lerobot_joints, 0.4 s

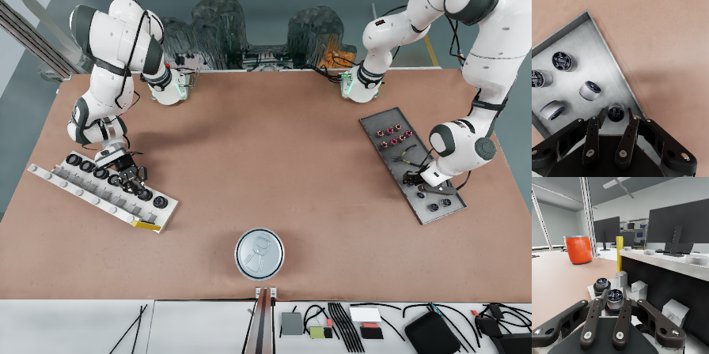R joints 39 51 -52 -143 147 82 -147, 574 -547 80, 83 51 -23, 52 -86 -1, 35. L joints 14 26 1 -127 1 152 24, 522 678 25, -1 0 -100, -16 -99 0, 50. Camera 818 25 943, -33 -2 -94, 0 100 -2
{"right_j1.pos": 39.2, "right_j2.pos": 51.5, "right_j3.pos": -52.4, "right_j4.pos": -143.3, "right_j5.pos": 146.6, "right_j6.pos": 82.0, "right_j7.pos": -146.8, "right_grip.pos": 40, "left_j1.pos": 14.1, "left_j2.pos": 25.8, "left_j3.pos": 1.0, "left_j4.pos": -127.3, "left_j5.pos": 0.8, "left_j6.pos": 152.1, "left_j7.pos": 24.3, "left_grip.pos": 56}

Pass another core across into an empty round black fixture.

{"right_j1.pos": 37.6, "right_j2.pos": 52.8, "right_j3.pos": -50.7, "right_j4.pos": -142.1, "right_j5.pos": 147.1, "right_j6.pos": 81.4, "right_j7.pos": -147.8, "right_grip.pos": 0, "left_j1.pos": 14.1, "left_j2.pos": 25.8, "left_j3.pos": 1.0, "left_j4.pos": -127.3, "left_j5.pos": 0.8, "left_j6.pos": 152.1, "left_j7.pos": 24.3, "left_grip.pos": 56}
